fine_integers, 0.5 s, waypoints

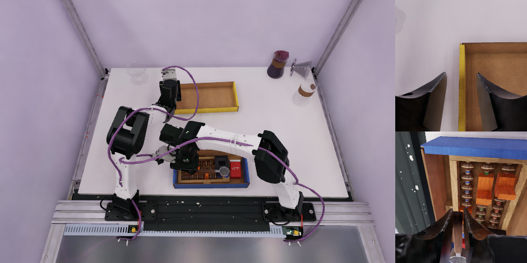R 137 73 89, -18 23 -96, 98 2 -18, 13. L 550 173 78, 94 6 -33, 6 -100 -1, 40. Camera -179 25 966, 49 2 -87, 1 -100 -2
13706,7300,8928,-20173,-20126,-483,1287,55034,17305,7752,-25299,-598,-17891,3991

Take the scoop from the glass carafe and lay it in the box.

12510,6692,8528,-20086,-20053,276,0,55037,17292,7686,-25353,-543,-17814,3886
